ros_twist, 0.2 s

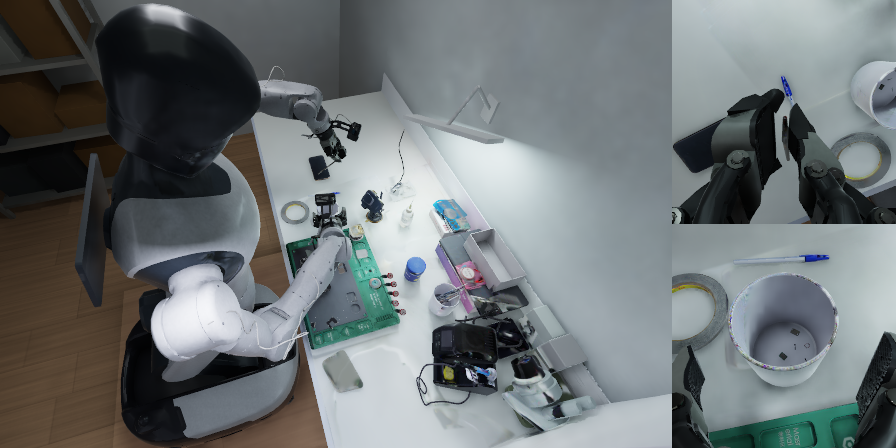R 365 217 97, 17 89 -42, 98 -19 0, 109. L 449 371 203, 37 -20 -91, -47 -88 -1, 3. Camera 173 -505 1085, 17 55 -82, 96 -28 1

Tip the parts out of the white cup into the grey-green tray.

right_twist: {linear: {x: 0.012, y: 0.073, z: -0.091}, angular: {x: 0.03, y: -0.03, z: 0.01}}
right_gripper: {position: 0.104}
left_twist: {linear: {x: 0.000, y: 0.000, z: 0.000}, angular: {x: 0.00, y: 0.00, z: 0.00}}
left_gripper: {position: 0.000}
